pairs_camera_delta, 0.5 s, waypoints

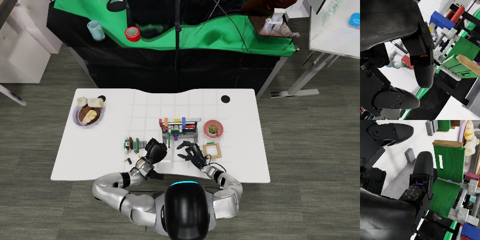R -7 166 1002, -98 12 14, -10 -99 13, 23, tips -8 72 127, 1 104 125, -44 50 62. L -124 130 955, -29 -30 91, -91 38 -17, 15, tips -14 -76 124, -12 -100 123, -52 -47 58. Camera 1077, -2 -42 -91

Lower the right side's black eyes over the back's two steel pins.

R: position x=+0 y=+0 z=+0 grip=+5 thumb thumb_x=+0 thumb_y=+1 thumb_z=+0 index index_x=+0 index_y=-1 index_z=+0 | L: position x=-102 y=+28 z=+63 rotation rx=-4.6 ry=-3.8 rz=-5.6 grip=+9 thumb thumb_x=+0 thumb_y=+1 thumb_z=+0 index index_x=+0 index_y=-1 index_z=+0
